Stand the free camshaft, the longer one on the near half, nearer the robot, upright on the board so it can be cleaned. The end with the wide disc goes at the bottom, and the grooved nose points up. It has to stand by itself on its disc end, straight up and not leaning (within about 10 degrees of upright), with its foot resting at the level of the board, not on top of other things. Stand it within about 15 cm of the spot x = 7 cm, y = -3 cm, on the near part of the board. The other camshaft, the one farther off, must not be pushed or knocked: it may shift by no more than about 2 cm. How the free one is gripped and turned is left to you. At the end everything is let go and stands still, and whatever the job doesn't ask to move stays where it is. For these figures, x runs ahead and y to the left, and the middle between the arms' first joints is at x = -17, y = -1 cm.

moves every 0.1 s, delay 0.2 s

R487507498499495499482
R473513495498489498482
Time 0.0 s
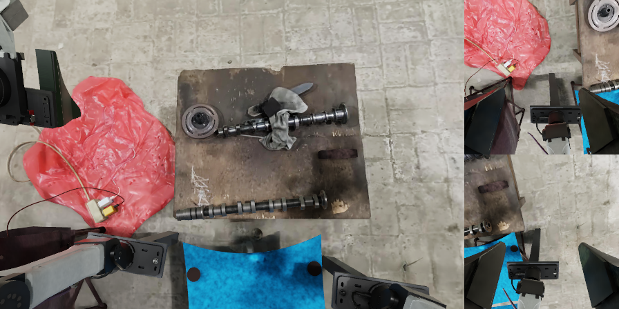C578 R593602269507588546599501484087 L417601294506588547599502484087

R475511495498490498489
R473506493500489496500
R472505492502488494500
R467510489501486494500
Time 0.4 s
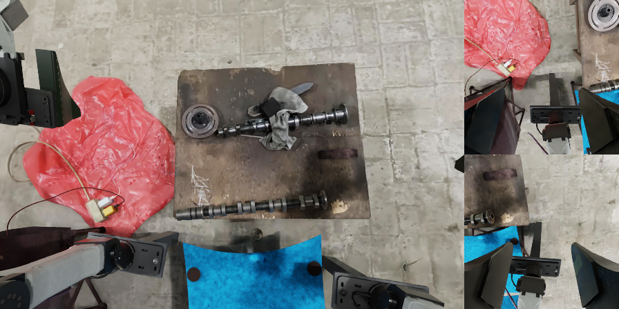C578 R586608269501591542600502494070 L417601294506588547599502484087

R465512490500485494500
R467512491501486494500
R470511493501488495500
R470512493500487495500
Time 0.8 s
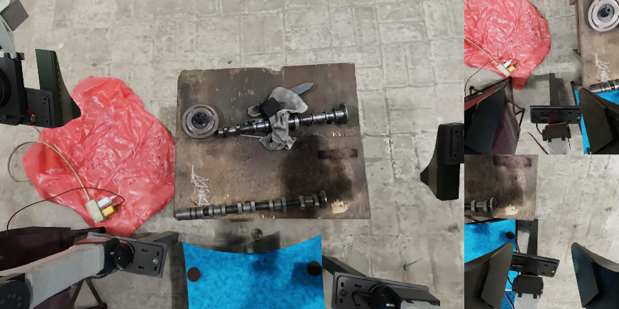C578 R574613266498592539599497512070 L417601294506588547599502484087

R469512493501487495500
R472511493501488496500
R471512492500487496500
R470512493500486496500
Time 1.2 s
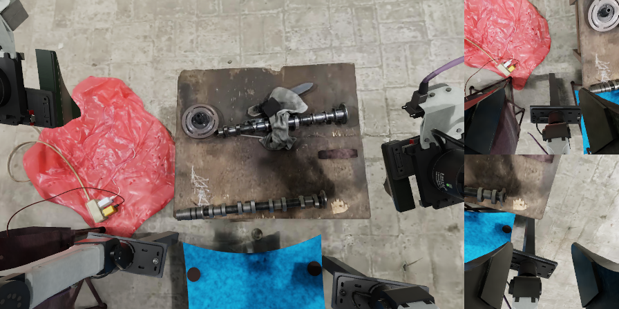C578 R562619264495594534595494530070 L417601294506588547599502484087

R474511494500488496500
R473514494499487496500
R471517495498486495500
R475516495498487495500
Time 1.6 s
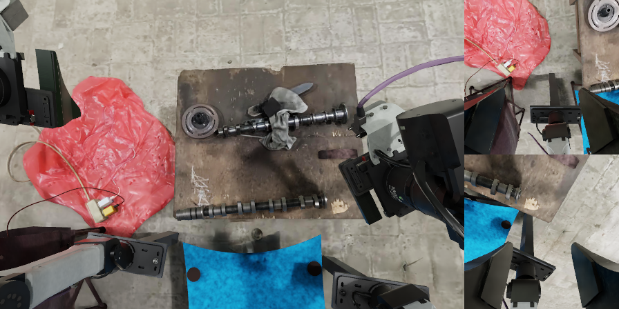C578 R551623261492595532588492547070 L417601294506588547599502484087

R473519495497485494500
R472520495497484494500
R477516496498486495500
R475519496497484494500
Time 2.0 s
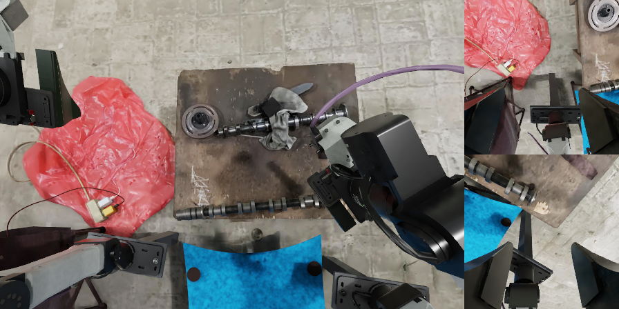C578 R541628259490596527579491560070 L417601294506588547599502484087

R473519496497482494500
R478516496497484494500
R477518496496482494500
R475518495496480494500
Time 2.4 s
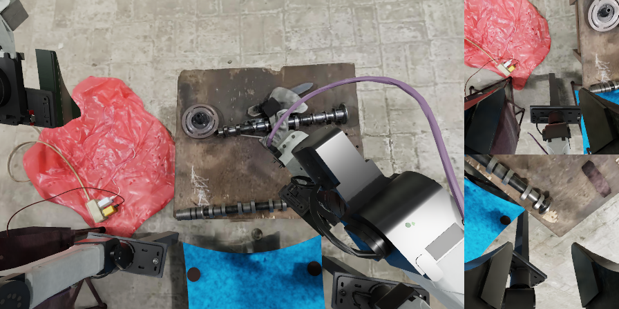C578 R532634257490597522567490574070 L417601294506588547599502484087

R468520493495476494500
R464521493495474494500
R465518495495474495500
R465516496496474496500
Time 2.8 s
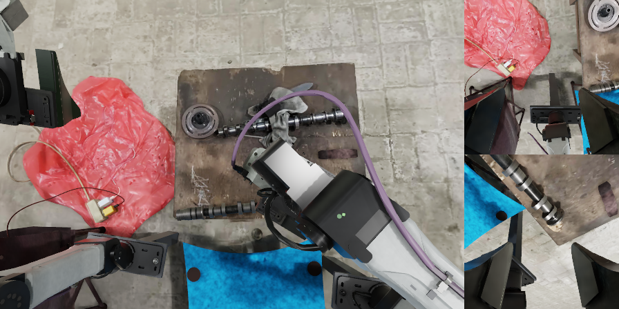C578 R524642255494599515550490586070 L417601294506588547599502484087

R466515495495473496500
R467516493494473496500
R469516493493473496500
R472516492493473495500
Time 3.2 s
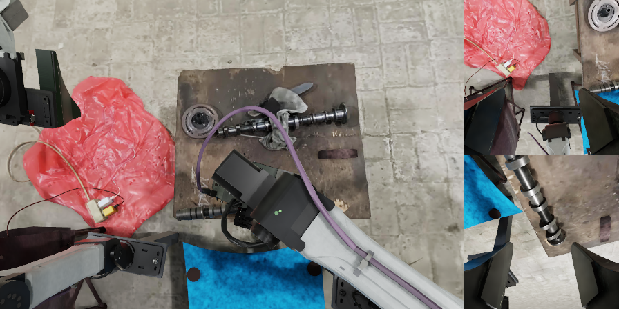C578 R513649254497599510526492596070 L417601294506588547599502484087

R481510493494480497500
R484508493494483497500
R486507493494485497500
R485508493495486497500
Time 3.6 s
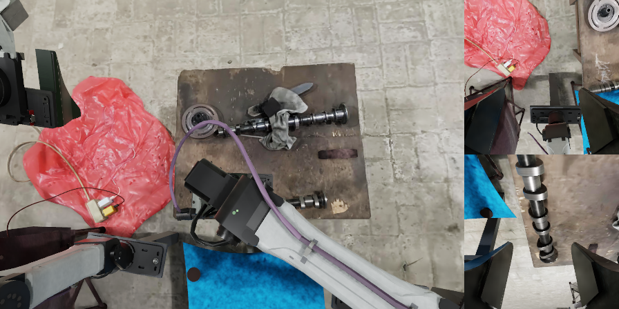C578 R504654253499600505504495600070 L417601294506588547599502484087

R492507491495490496500
R494506491495493497500
R494504493496496498500
R493504493496497498500
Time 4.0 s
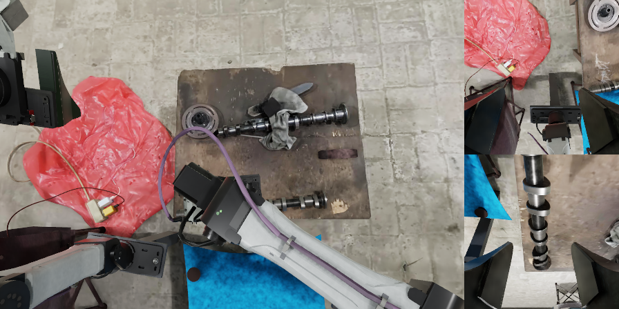C578 R500657253500600503493497600070 L417601294506588547599502484087

R493505492496498498500
R492505491497498498500
R493506492497498499500
R493505493497499499500
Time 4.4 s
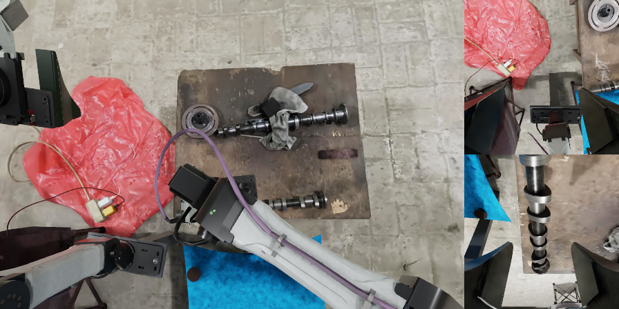C578 R498659253500600502491498600070 L417601294506588547599502484087

R495503494497499499500
R497502494497500499500
R498500494497500499500
R497500494
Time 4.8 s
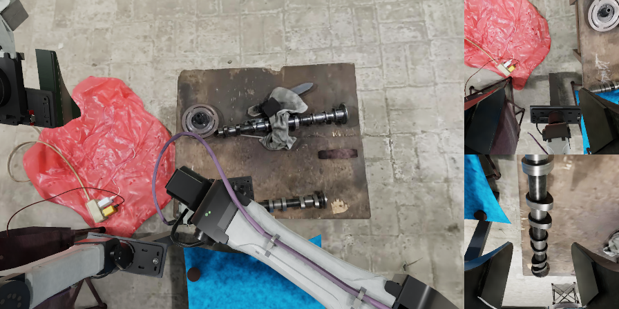C578 R497660252500600502490498599070 L417601294506588547599502484087

R498500493497500499500
R498500493497500499500
R498500493497500499500
R498500493497500499500
R499500493497500499500
R499500493497500499500
R499500493497500499500
R499500493497500499500
R499500493497500499500
R500500494497500498500
R501500495497500498500
R504500496498500498500
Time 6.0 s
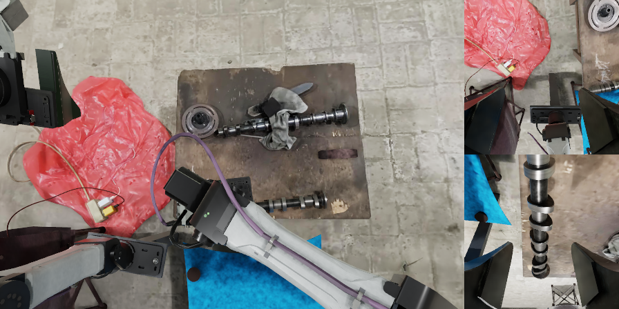C578 R496660252499600502490498599070 L417601294506588547599502484087

R506500496498500497500
R506500496498500497500
R506500496498500497500
R506500496498500497500
R506500496498500497500
R506500496498500497500
R506500496498500497500
R505500497
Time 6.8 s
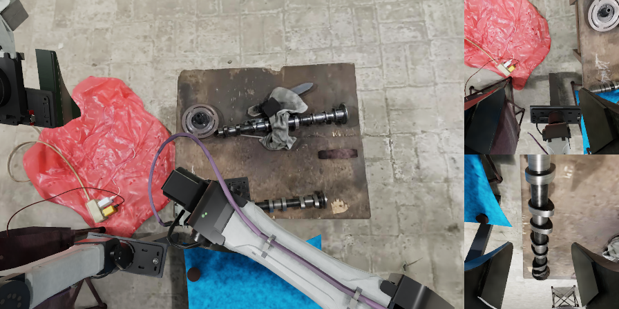C578 R495660252499600501489499599070 L417601294506588547599502484087

R503499498
R502499499
hold
hold
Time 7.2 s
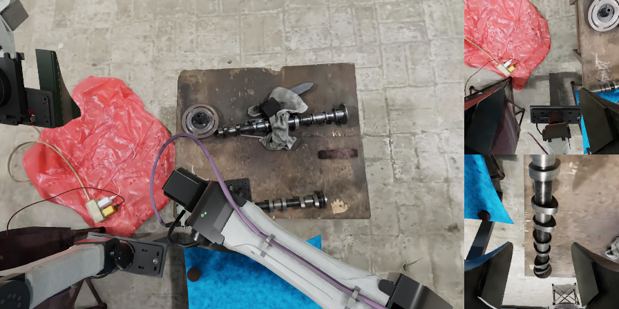C578 R496660251501600500489500599070 L417601294506588547599502484087

hold
R501511501500500500485
R501523501500500500485
R501533502500500500490
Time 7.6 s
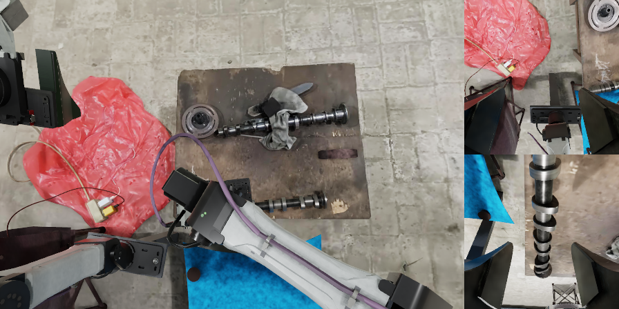C578 R496660251501600500489501599067 L417601294506588547599502484087

R499537503
R496534505
R494526506502500504500
R493521506503500504500
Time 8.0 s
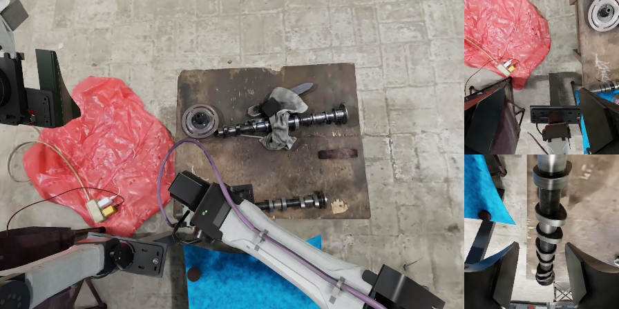C578 R498667250504600498489503599055 L417601294506588547599502484087

R494519506502500504500
R496518505502500503500
R497518504
R498517504
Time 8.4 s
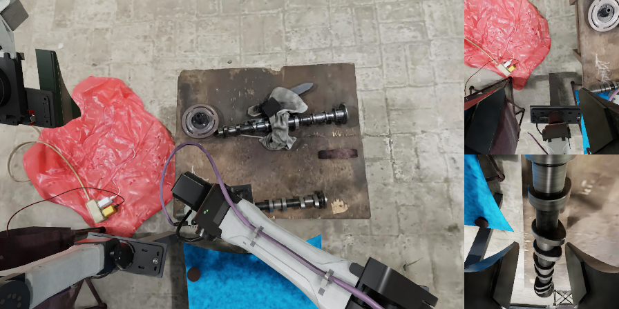C578 R497672250503600498489502599055 L417601294506588547599502484087

R498514504
R498514504
R498514504
R499513503501500502460
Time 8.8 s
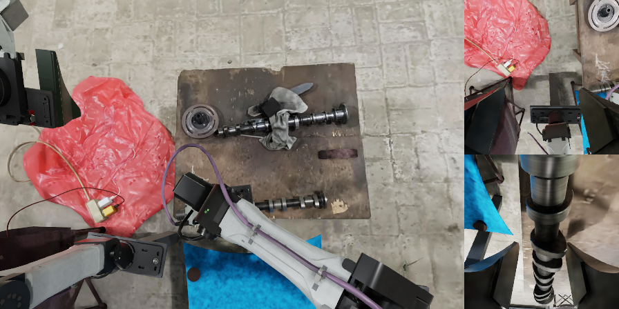C578 R497675250503600498489502599055 L417601294506588547599502484087

R500511503501500502460
R500509502501500502461
R500509500500499501468
R500509500500500501468
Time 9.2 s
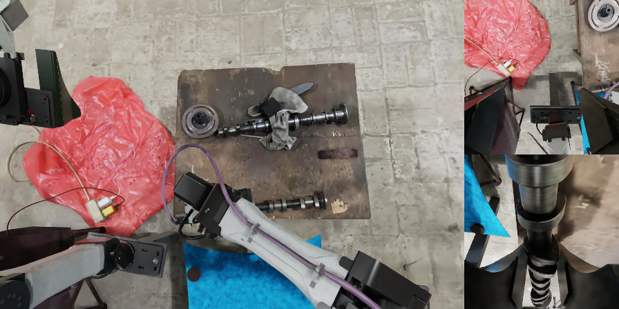C578 R496676251502600500490500599032 L417601294506588547599502484087

R500509500500500501468
R500509500
R500509500
R500509500
R500509500
R500508500
R501509500
R501509500
R500509500
R495494505501501505490
R485456519503504515490
R478400533507508529490
R478402531508507529490
R482345539516509540490
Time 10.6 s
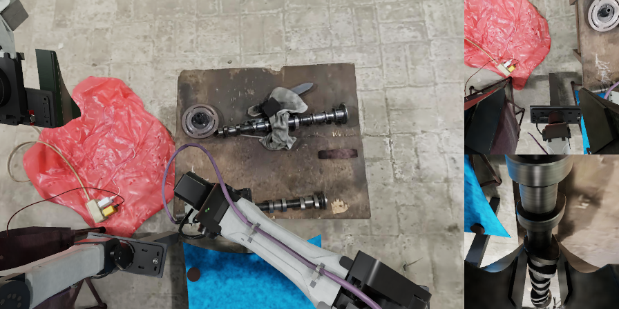C578 R496676252501600498491502600032 L417601294506588547599502484087

R490358530517506533490
R495380518515504526490
R508354512518505532490
R511383506514504525490
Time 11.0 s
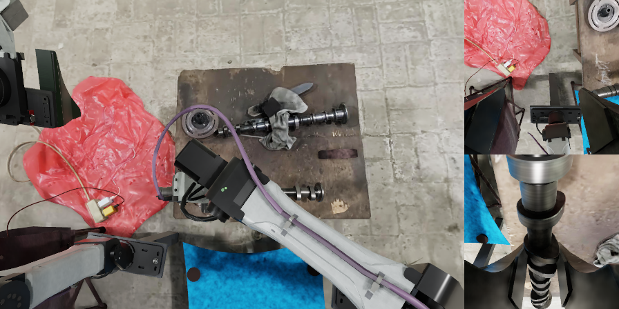C578 R491655261479598503500497600032 L417601294506588547599502484087

R519358503517504532490
R515375506519504530490
R508393507519503528490
R506399504520502527490
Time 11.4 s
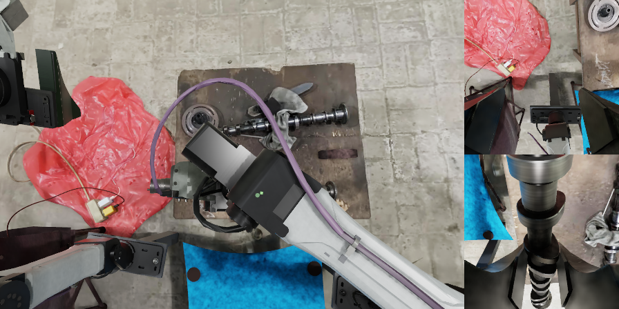C578 R495636261470595505504496600032 L417601294506588547599502484087

R500416503517501524490
R497424505517500523490
R495426508518501523490
R494426510519501523490
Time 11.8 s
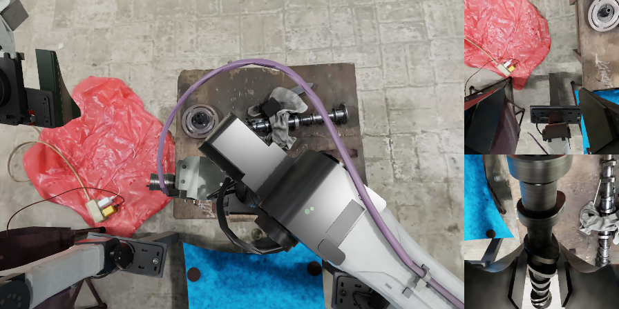C578 R499626260465593508506494600032 L417601294506588547599502484087

R494426511519501524490
R493426511519501524490
R493426511519501524490
R493426511520501524490
R493426511519501524490
R492426511519501524490
R491426513520502526490
R488425516520503529490
R484425520520504532490
R480424524520505536490
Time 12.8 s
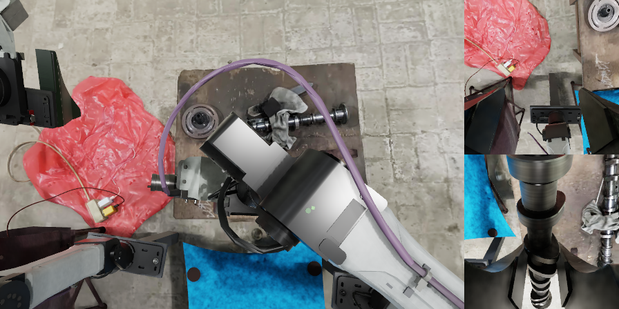C578 R499626260465593507507495600032 L417601294506588547599502484087

R476424528521506539490
R472423531521506542490
R470419534522506545490
R467413536523505548490
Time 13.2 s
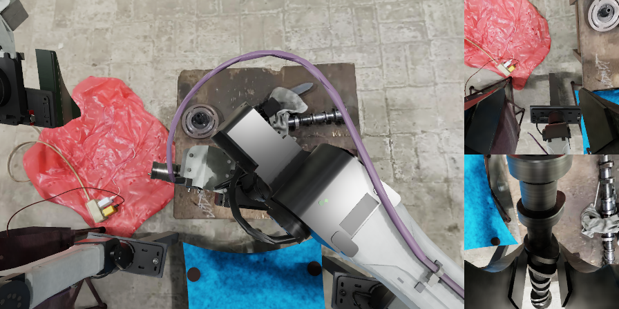C578 R498626263458590508514497599032 L417601294506588547599502484087

R466404538526505551490
R468400532527502547490
R470396525528500542490
R472394519529497537490
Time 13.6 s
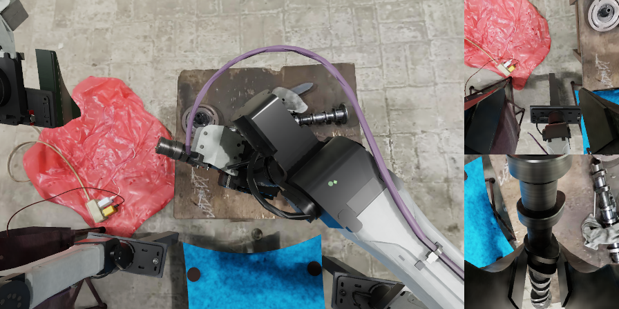C578 R497630268447584511525503597032 L417601294506588547599502484087

R474395516529496535490
R477397515528496533490
R478398515528497532490
R478399515528497532490
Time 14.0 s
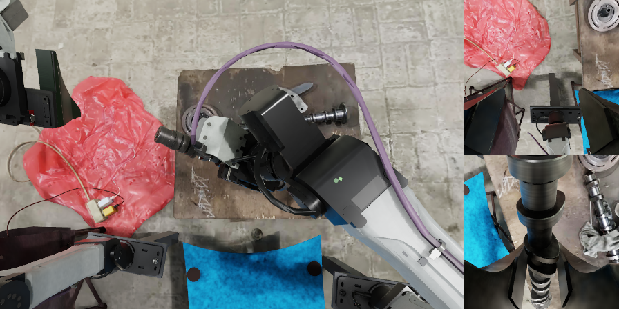C578 R495629270442580513527504596032 L417601294506588547599502484087

R479399515528497531490
R479399515528497531490
R479399515528497531490
R479399515528497531490
R479399515528497531490
R479399515528497531490
R477397522529498538490
R476398529529500543490
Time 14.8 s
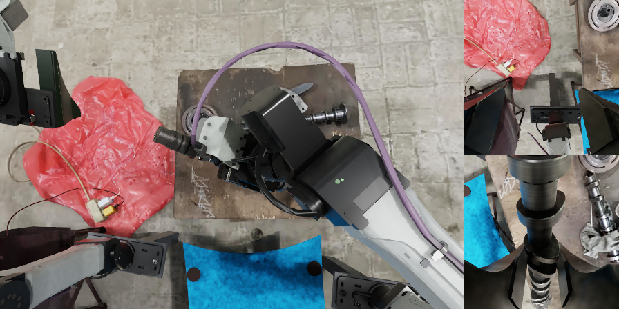C578 R495628269441579513526504596032 L417601294506588547599502484087

R477405535529501546490
R481417535527500545490
R484425531526499542490
R487424526527497541490
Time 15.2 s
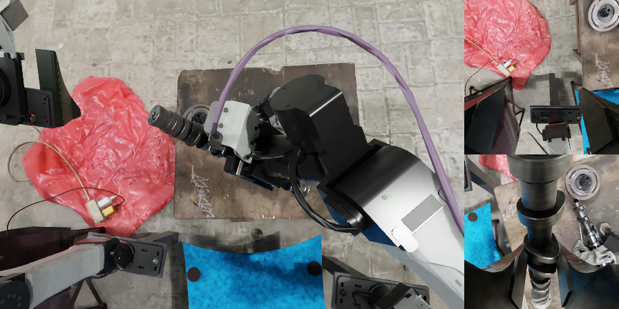C578 R493617272426565520528503596032 L417601294506588547599502484087

R490415520531495542490
R493403514535493543490
R497394509539491543490
R495393506540491538490
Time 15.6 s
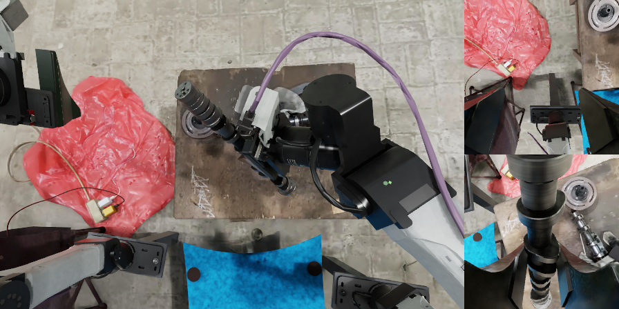C578 R495621278416549523533513593032 L417601294506588547599502484087

R499394501542490537490
R504400497542490535490
R508406492542490533490
R511410488542490530490
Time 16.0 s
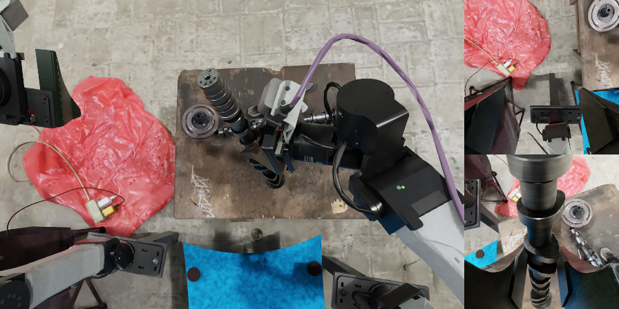C578 R496617280409533524530514594032 L417601294506588547599502484087

R513413485543490528490
R514414482544491526490
R513417481544491524490
R512420481543493521490
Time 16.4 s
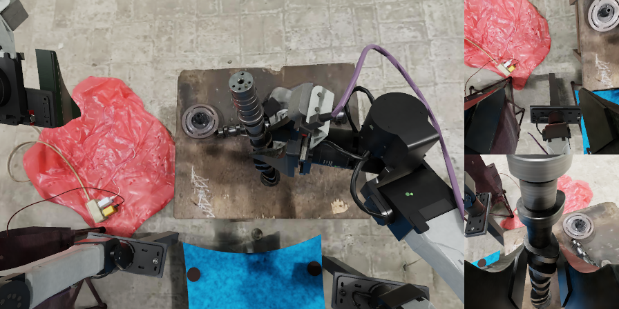C578 R500613278404516521523514596032 L417601294506588547599502484087

R511424482542494519490
R510430485540497517490
R508434488537499515490
R507439493535501513490
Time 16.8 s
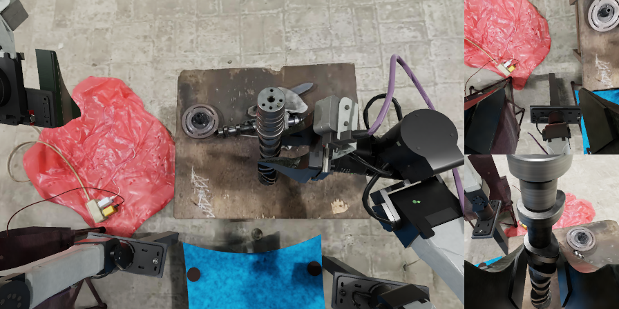C578 R503609274401504514514507599032 L417601294506588547599502484087

R506442497532503512490
R506444499531505512490
R506446501530507512490
R505446502530507512490
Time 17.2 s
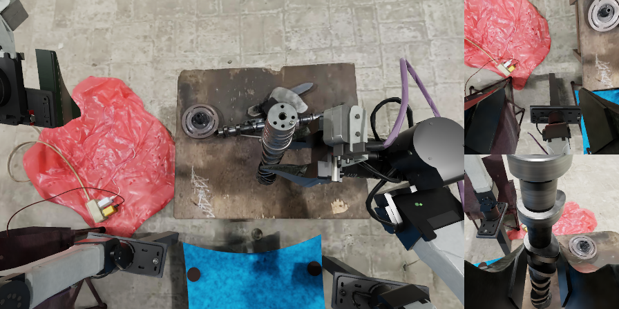C578 R503607271400500509509503600032 L417601294506588547599502484087

R506447502530507512490
R506447502529507512490
R506448502529508511490
R506449503529508511490
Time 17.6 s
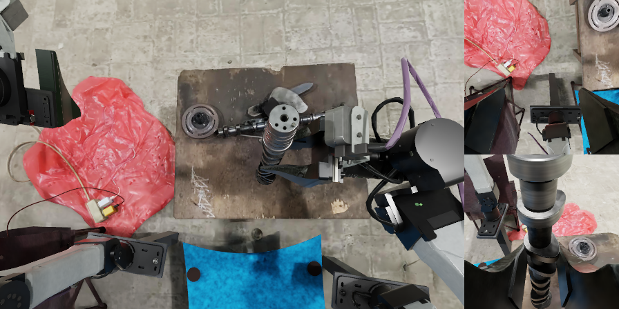C578 R503606271400500508508502600032 L417601294506588547599502484087

R506449503529508511490
R506450503528508511490
R506450503528508511490
R505464506527508511490
R505479510526508510490
R504486512525508510490
R504494514524508510490
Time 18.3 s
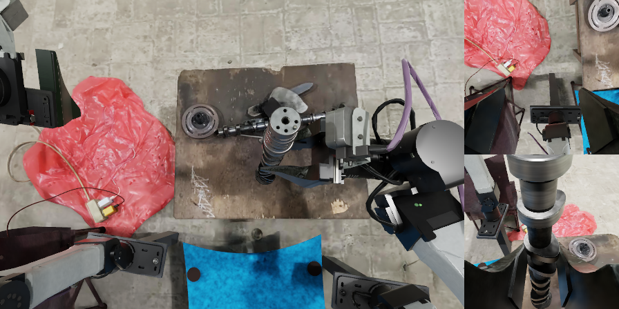C578 R503606271400499507507501600032 L417601294506588547599502484087

R504501518525509510490
R504492517525509510490
R504491517525509510490
R504489517527509510490
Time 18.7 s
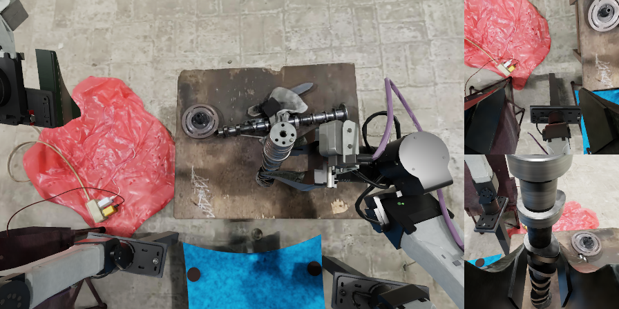C578 R504617270400499507507502600032 L417601294506588547599502484087

R503485516529508511490
R504484516527508510490
R504483513523508509490
R503481511521507508490
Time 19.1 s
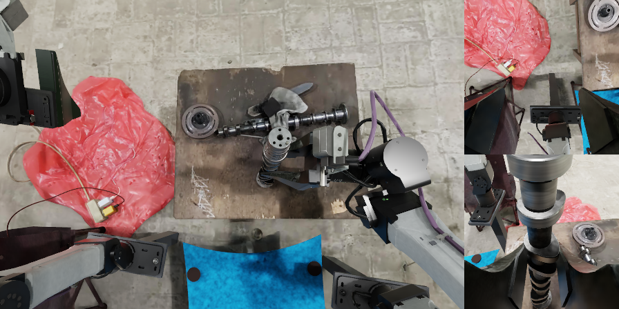C578 R504626271400499508508503600032 L417601294506588547599502484087

R502486509516506506490
R502491509513506505490
R502492509512506504490
R502498508509506503490
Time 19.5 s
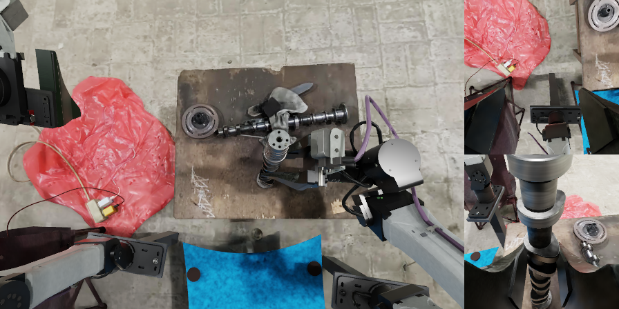C578 R504629271400499507507503600032 L417601294506588547599502484087

R502503508507506503490
R502506507505506502490
R502509506503506501490
R503511507502507501490
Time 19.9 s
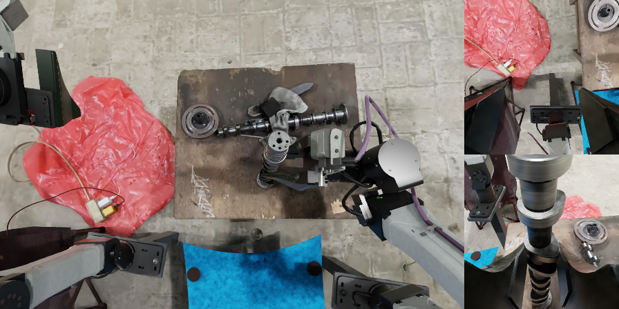C578 R504629271400499507506503600032 L417601294506588547599502484087

R503514506501506500490
R503517505499506500490
R503520505498506499490
R503521505497506499490
R503521505497507499490
R503521505497507499490
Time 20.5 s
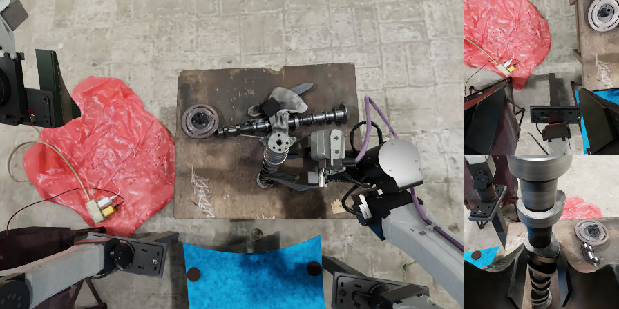C578 R504629271400499505505502600032 L417601294506588547599502484087

R503521505497507499490
R503521505497507499490
R503521505497507499490
R503521505497507499490
R503521505497507499490
R503520505497506499490
R502520506496506498490
R502519507495506498490
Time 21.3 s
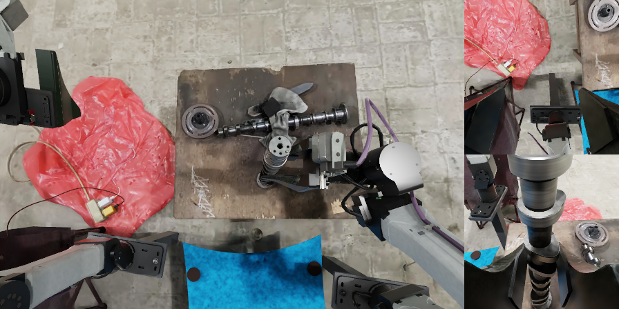C578 R504629270400498505505501600032 L417601294506588547599502484087

R502520507495506497490
R502520507495506497490
R502516506497505498490
R502512505498505498490
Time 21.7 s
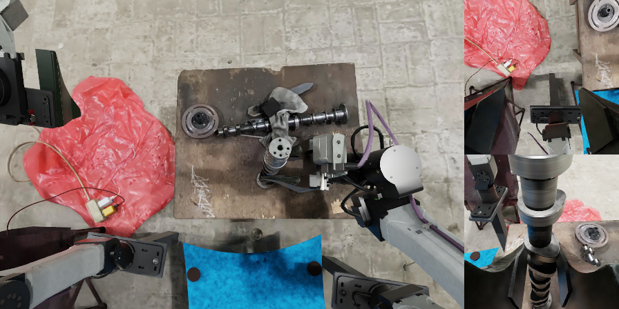C578 R504629270400497505505500600032 L417601294506588547599502484087

R501509504500504499490
R501506503501503499490
R501506503501503499540
R501506504501503499540
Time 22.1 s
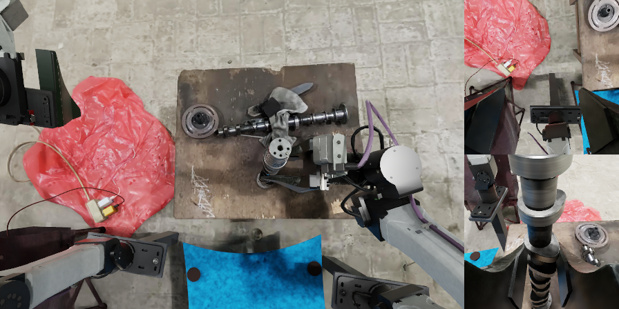C578 R504629270400497504504500600032 L417601294506588547599502484087

R501506504500503499537
R501507503499503499500
R501507503498503499500
R501508503497503499500
